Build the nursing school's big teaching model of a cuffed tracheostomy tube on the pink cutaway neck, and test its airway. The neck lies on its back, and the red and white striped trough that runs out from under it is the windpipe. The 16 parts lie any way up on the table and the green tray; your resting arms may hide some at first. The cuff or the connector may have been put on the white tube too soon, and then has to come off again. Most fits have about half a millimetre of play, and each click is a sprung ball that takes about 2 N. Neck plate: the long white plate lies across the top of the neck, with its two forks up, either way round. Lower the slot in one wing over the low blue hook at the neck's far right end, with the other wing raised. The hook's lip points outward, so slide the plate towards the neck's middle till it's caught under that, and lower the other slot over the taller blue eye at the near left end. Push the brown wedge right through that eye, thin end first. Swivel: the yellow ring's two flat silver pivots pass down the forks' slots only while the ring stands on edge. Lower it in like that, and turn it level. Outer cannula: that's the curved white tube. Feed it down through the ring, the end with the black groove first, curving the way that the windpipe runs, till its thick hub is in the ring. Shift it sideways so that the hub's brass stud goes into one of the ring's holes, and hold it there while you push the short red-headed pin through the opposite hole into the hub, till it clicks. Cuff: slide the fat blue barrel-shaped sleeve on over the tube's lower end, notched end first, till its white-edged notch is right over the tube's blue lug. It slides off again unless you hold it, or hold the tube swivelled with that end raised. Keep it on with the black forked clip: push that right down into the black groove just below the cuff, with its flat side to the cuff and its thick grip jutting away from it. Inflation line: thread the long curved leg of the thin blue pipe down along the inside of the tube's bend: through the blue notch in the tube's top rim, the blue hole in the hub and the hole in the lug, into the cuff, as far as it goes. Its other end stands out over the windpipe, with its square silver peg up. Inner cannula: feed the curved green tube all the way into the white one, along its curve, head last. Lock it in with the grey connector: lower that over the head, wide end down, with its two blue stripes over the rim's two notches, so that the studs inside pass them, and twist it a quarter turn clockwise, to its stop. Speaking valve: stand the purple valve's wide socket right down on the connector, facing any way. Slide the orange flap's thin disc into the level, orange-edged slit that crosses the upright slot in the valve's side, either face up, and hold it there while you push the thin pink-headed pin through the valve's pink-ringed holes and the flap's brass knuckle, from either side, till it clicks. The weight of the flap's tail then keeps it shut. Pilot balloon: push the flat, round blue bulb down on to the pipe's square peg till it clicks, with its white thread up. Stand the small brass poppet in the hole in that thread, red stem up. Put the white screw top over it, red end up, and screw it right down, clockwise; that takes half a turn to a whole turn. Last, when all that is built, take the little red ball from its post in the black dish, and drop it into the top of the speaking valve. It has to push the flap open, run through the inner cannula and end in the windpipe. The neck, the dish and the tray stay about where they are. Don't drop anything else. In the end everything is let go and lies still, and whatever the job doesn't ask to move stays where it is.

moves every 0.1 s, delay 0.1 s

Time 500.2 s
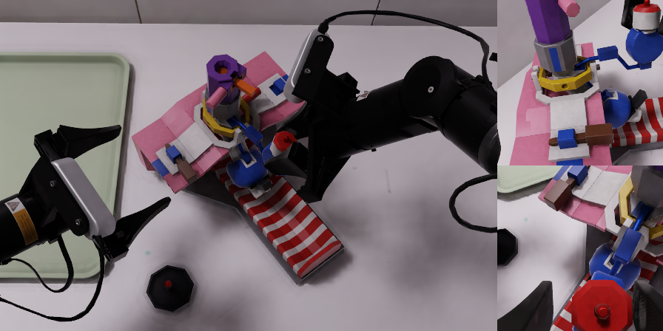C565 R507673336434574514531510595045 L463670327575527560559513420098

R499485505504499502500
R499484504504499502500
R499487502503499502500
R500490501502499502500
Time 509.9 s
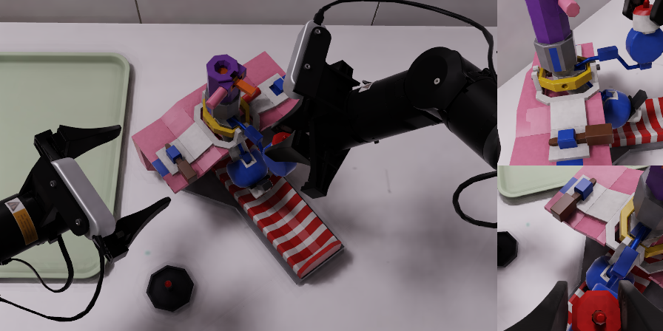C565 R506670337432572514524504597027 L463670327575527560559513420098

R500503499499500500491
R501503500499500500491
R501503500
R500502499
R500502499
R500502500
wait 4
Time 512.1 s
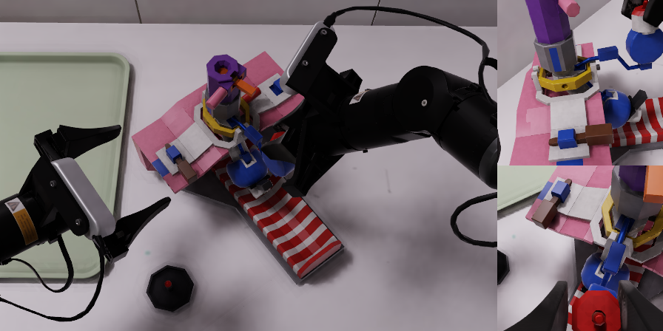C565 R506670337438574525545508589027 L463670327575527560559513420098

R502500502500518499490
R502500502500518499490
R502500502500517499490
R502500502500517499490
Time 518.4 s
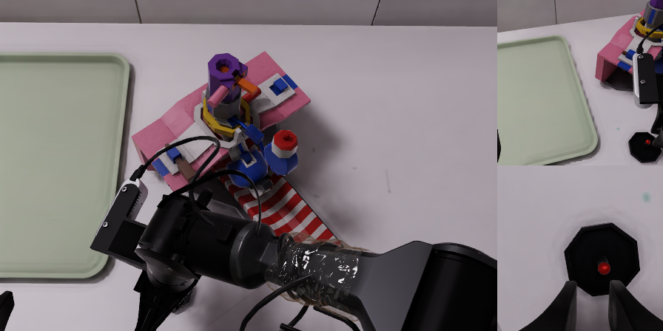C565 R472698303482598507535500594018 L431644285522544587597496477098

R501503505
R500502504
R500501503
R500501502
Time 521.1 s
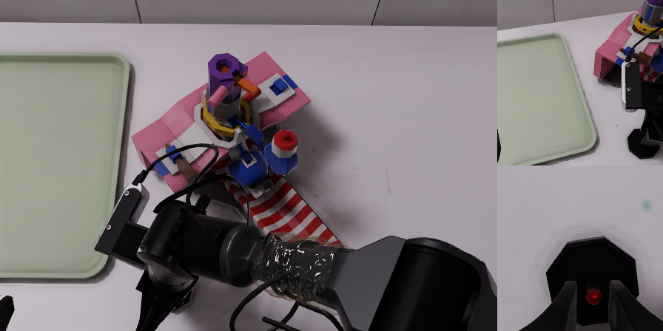C565 R471707305483598508536499593018 L431643284523544587597496476098

hold
hold
R500500500500499500490
R500500501500500500490
hold
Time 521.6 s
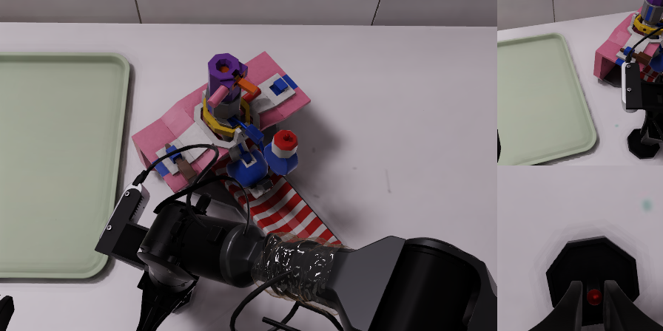C565 R471707305483598508535499594010 L431643284523544587597496476098

hold
R500497501
R500494500
R500490500
R500485500
R500486500
R499487500
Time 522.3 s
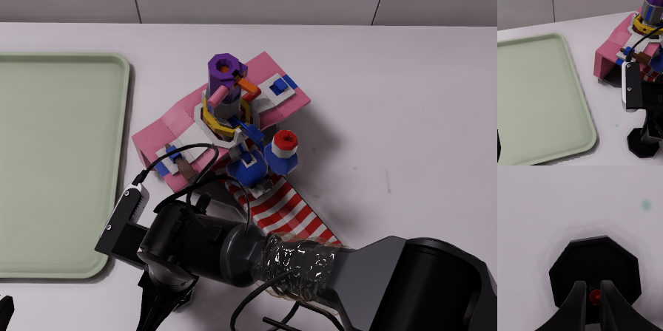C565 R471706305483598508535499594008 L431643284523544587597496476098

R499490500
R499491500
R499491500
R499491500
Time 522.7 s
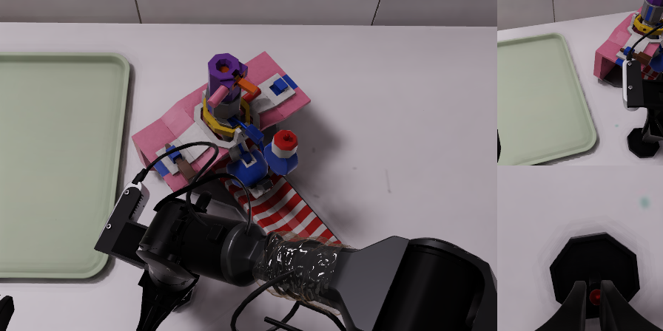C565 R471705305483598508535499594008 L431643284523544587597496476098

R498493501
R499496500
hold
hold
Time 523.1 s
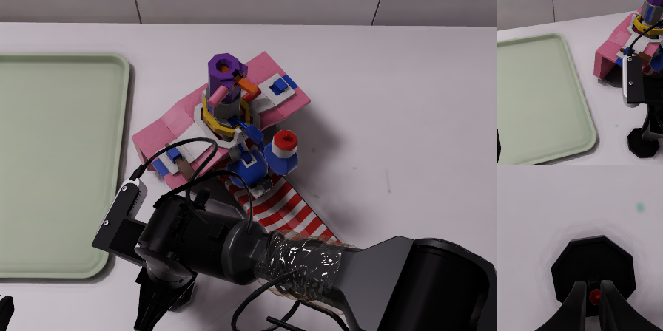C565 R471703305482598508535499594008 L431643284523544587597496476098

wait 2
R501484505498502502500 L509506510493498494500
R501469509497505503500 L517511521486497488500
R500448519494509509500 L524516533478494478500
R499436526493511514500 L528519541475492470500
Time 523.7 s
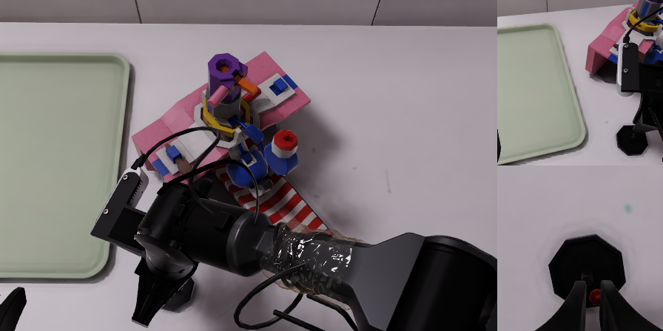C565 R471699307482598508537500593008 L433644286525549584597490477098

R501428526495509517500 L525521538475488468500
R501451516498504512500 L516514530482490473500
R501450513501502511500 L513513531483490470500
R508450523504502511500 L513512535483491465500
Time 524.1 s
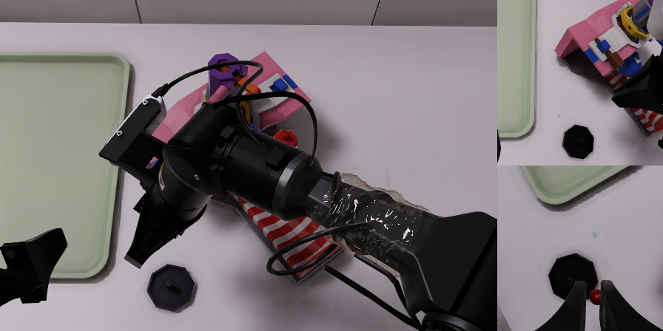C565 R472677316466594507547511588008 L441649299533561572589454498098

R516442537507504513500 L515513538481490459500
R523441551511505514500 L509513537481487458500
R525444556513505515500 L505512536481485458500
R526451558515502514500 L501510533484485460500
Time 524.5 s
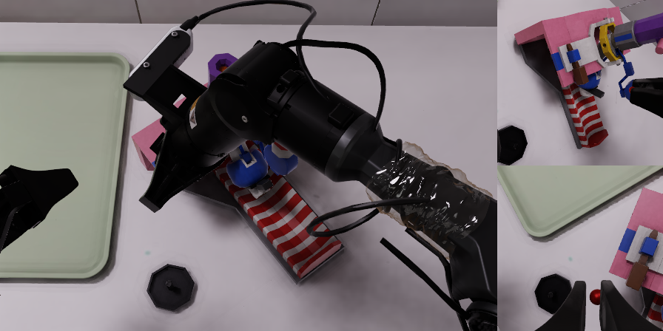C565 R477659328454587516550510586008 L444652312550557565561423521098

R527454560517500514500 L499508530486485463500
R528474558515500509500 L497506524489488470500
R528492555512500504500 L496504518492490475500
R518510537508500502500 L498503510495494485500
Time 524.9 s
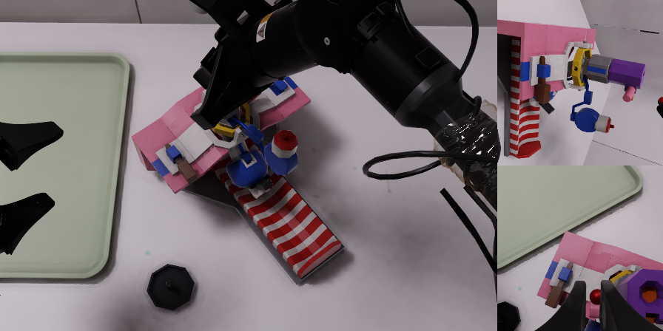C565 R488647347445578530551503586008 L443654322558546567524412540098

R506520521504500501500 L500502503497498492500
R498519509 L501503500498500496500
R495513503 L501503499498500497500
R496508503 L501502499499500497500
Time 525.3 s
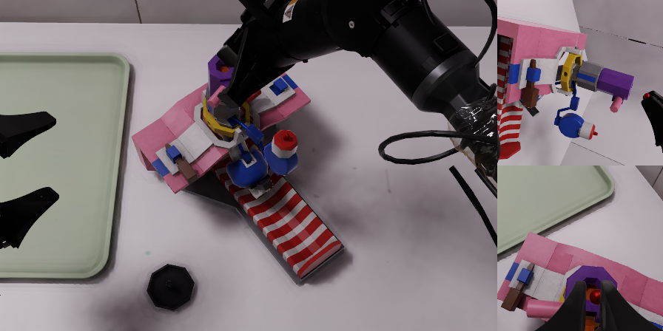C565 R493650354445576534551498586008 L442654324560543568515411544098

R496506503 L501502498499500497500
R496506502 L501502498
R496506502 L501502499
R497506502
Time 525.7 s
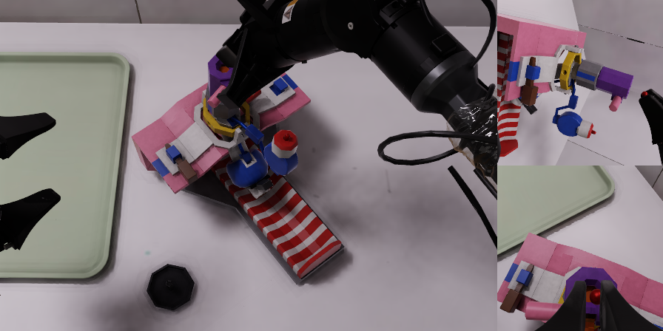C565 R492651354445576534551498586008 L442654324560543567513411544098

R498504501
R499502500
hold
hold
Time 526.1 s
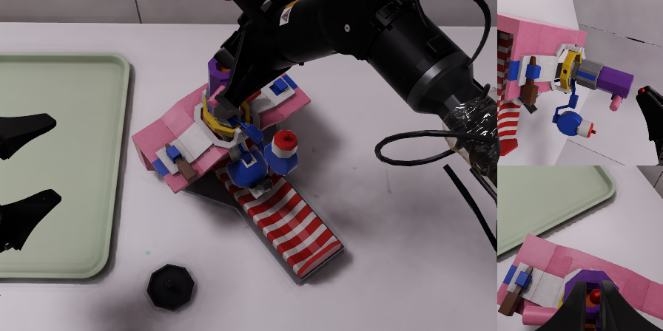C565 R492652354444576534551499586008 L442655324561542567513411545098

hold
R499502499
R497504498500499500500
R497504497
R497503497
R498503498
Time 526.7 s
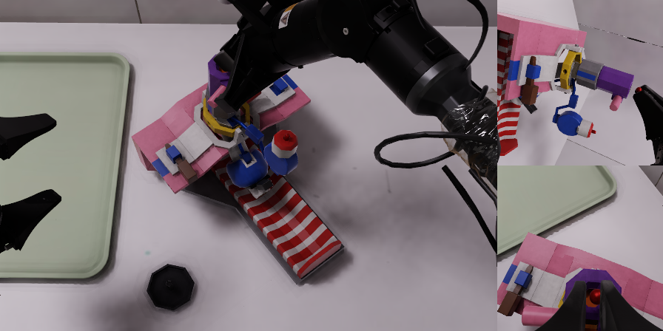C565 R491654354444576534551499586008 L442655324561542567513411545098

R498501499
hold
hold
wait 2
R499499499500499500512
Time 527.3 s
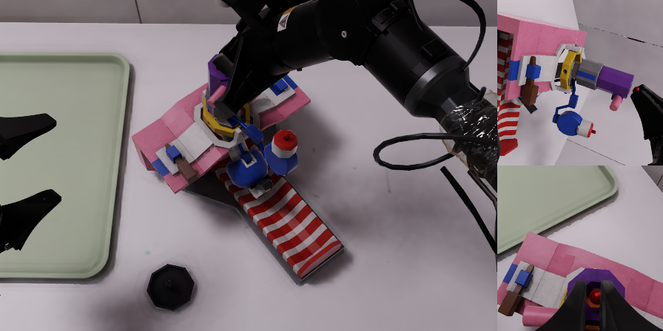C565 R491654354444576533550499586008 L442655324561542567513411545098

R499499500500500501512
R500499500500500501506
hold
hold
